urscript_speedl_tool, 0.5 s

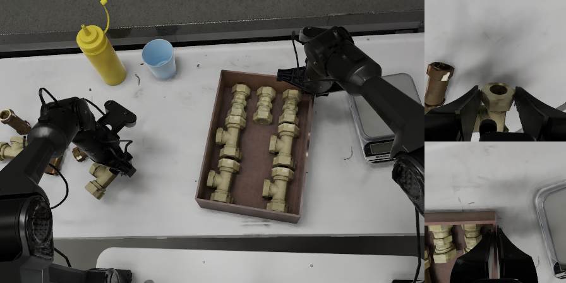R 138 770 404, 3 98 17, 98 0 -19, 4. L -291 790 263, 7 100 -5, 77 -8 -63, 47. Camera 845, -10 93 36, 99 11 0

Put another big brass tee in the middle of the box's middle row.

speedl(in_tool([0.000, 0.000, 0.000, 0.00, 0.00, 0.00]), a=5) # right
rq_move(255) # right
speedl(in_tool([0.208, 0.167, -0.090, -0.08, 0.23, -0.13]), a=5) # left
rq_move(249) # left
